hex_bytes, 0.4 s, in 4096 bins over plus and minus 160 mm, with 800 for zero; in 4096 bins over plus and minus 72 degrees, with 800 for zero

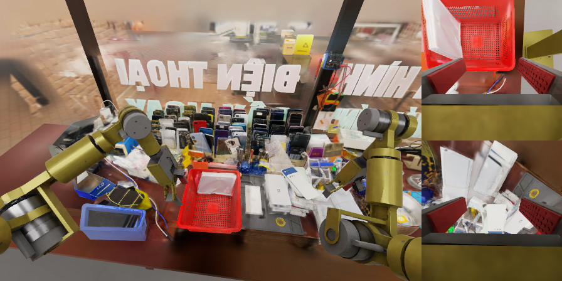R 477 637 468, -4 99 14, -94 1 -34, 83. L -99 623 448, 34 94 -4, -11 0 -99, 83. Base. Camera 809, 0 63 77, 100 -1 0

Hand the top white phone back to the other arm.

8008008008008008000008008008008008008000008F384380A
